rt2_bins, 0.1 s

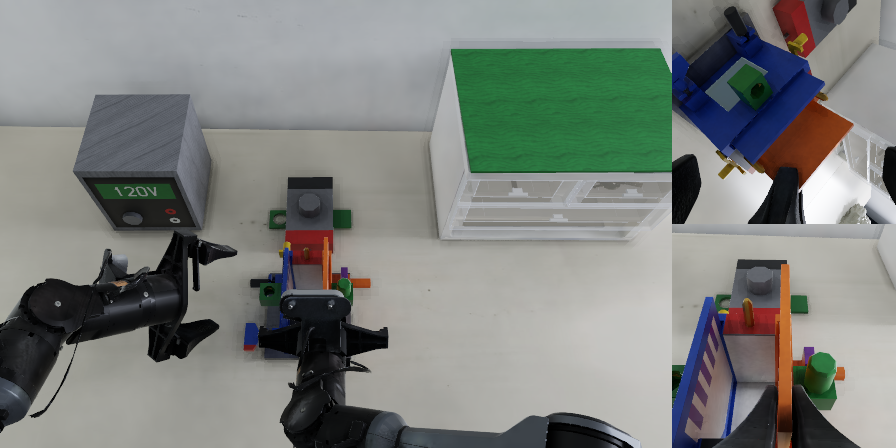R 288 22 158, 84 0 -54, 0 -100 0, 6. L 285 163 216, 46 -57 -68, 69 -26 68, 99. Camera 4 4 865, 51 0 -86, 1 -100 0

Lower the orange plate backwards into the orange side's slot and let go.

0 127 129 128 128 128 128 255 128 128 128 128 128 128 1
